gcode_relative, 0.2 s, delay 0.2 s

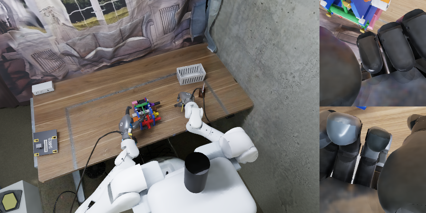R 507 -211 86, 22 23 -95, -69 72 2, 28, tips -50 -146 232, -47 -183 231, -8 -128 156, 13 -124 144, 20 -139 139. L 465 71 154, 40 -70 -59, 84 53 -6, 93, tips -70 123 226, -70 230 222, -16 144 139, 0 148 130, 17 150 127. Camera -195 170 1238, 52 -19 -83, -34 -94 0

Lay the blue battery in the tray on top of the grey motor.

T1 G91 G1 X-2.1 Y-11.8 Z-6.4 A0.0 B-0.1 C-1.4 S30.8
T2 G91 G1 X0.0 Y0.0 Z0.0 A0.0 B0.0 C0.0 S94.8
